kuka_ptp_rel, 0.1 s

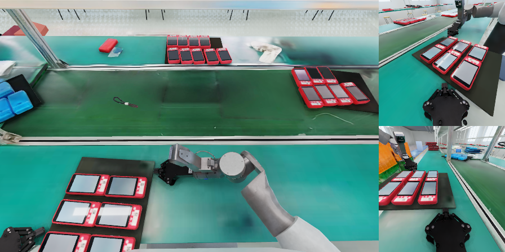R joints -2 13 -33 -96 -10 9 52, 285 128 10, 8 92 -39, 100 -8 0, 0. L joints 76 49 -31 -80 -46 -46 -67, 116 431 9, 54 -70 -47, -80 -60 0, 0. Camera 103 21 560, 56 -1 -83, -1 -100 1

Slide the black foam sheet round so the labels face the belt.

R: PTP_REL {A1 -0.01, A2 -0.01, A3 -0.02, A4 -0.06, A5 -0.02, A6 0.06, A7 -0.01}
L: PTP_REL {A1 0.13, A2 0.02, A3 -0.03, A4 -0.12, A5 0.02, A6 0.02, A7 0.14}
